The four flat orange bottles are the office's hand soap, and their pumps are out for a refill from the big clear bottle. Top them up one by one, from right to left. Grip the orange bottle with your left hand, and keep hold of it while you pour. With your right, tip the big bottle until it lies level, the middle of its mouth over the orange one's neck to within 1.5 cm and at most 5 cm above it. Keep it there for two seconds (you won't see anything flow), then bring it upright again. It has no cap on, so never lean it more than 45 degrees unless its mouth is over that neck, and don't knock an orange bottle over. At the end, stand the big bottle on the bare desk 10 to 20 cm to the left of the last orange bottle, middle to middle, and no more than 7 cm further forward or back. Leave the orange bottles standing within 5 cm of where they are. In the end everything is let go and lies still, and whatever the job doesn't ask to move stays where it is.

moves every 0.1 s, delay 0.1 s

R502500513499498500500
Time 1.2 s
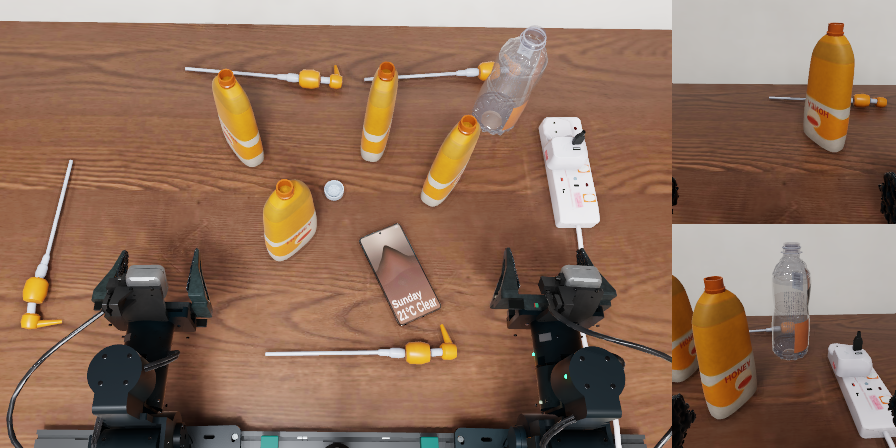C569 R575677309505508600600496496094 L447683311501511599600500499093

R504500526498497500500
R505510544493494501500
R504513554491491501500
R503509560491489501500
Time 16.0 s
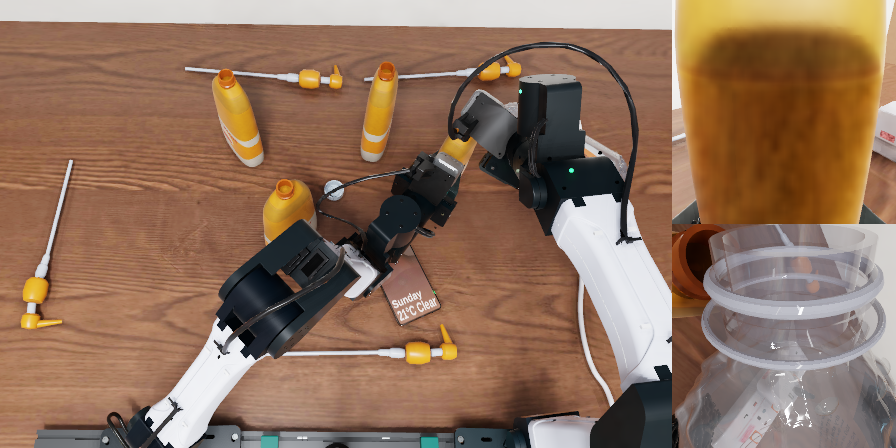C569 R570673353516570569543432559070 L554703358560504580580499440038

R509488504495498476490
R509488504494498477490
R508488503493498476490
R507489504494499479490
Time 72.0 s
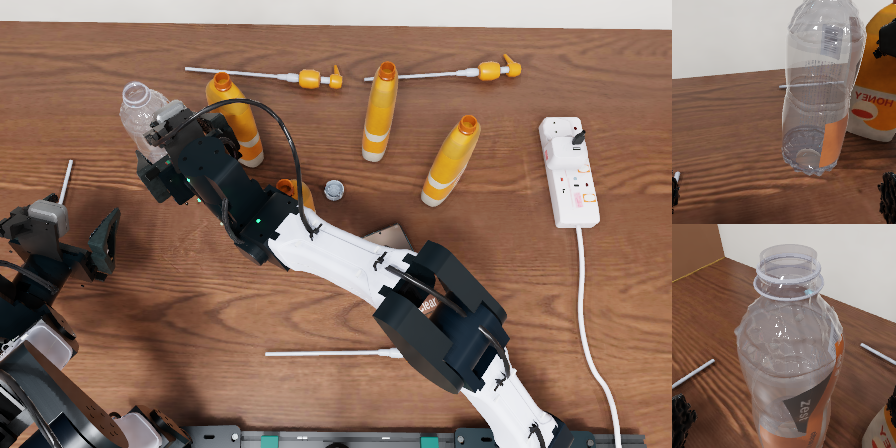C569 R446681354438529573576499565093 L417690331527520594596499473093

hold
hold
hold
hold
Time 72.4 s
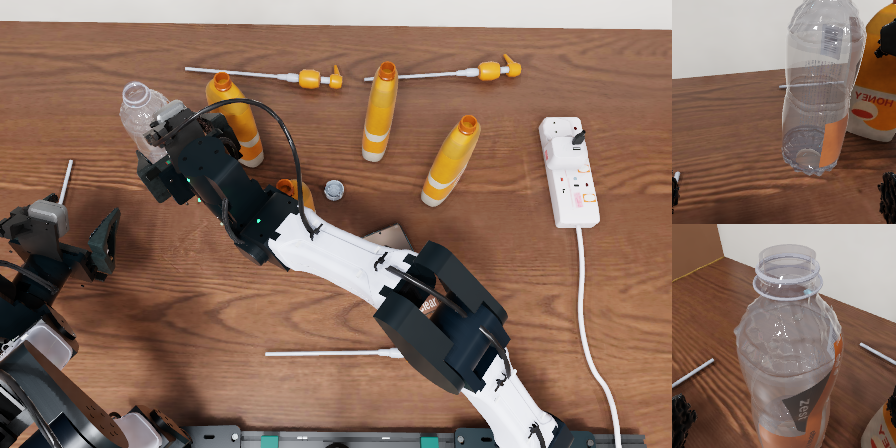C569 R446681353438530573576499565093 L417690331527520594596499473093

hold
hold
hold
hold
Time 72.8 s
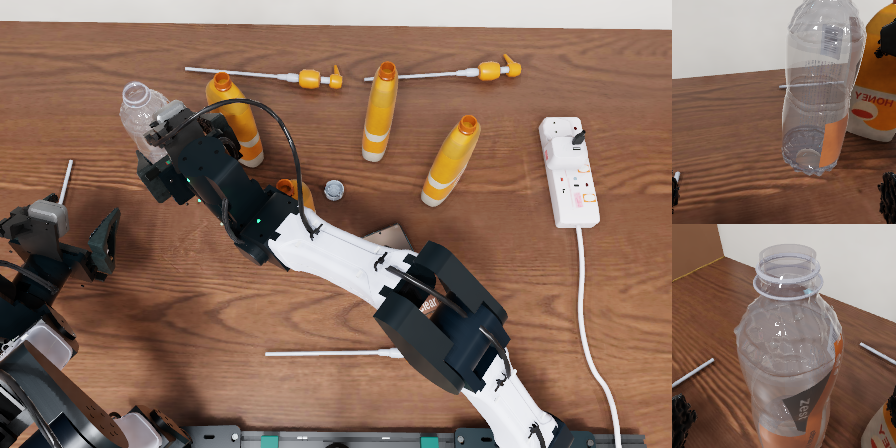C569 R446681353438530573576499565093 L417690331527520594596499473093

hold
hold
hold
hold
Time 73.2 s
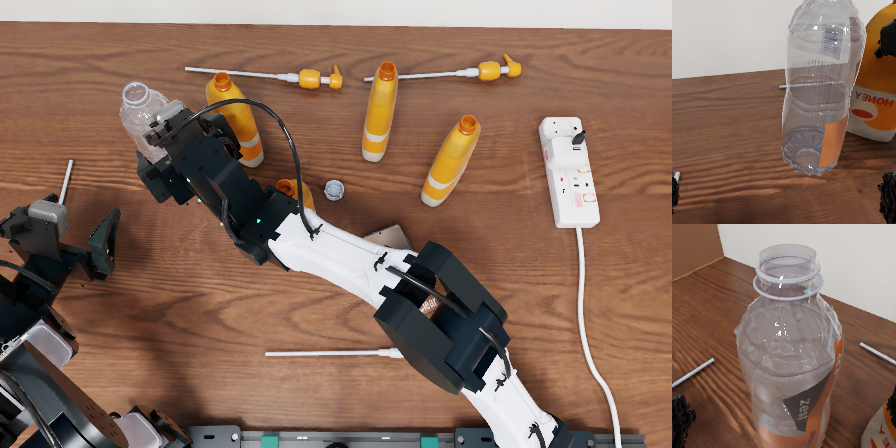C569 R446681353438530573576499565093 L417690331527520594596499473093

done
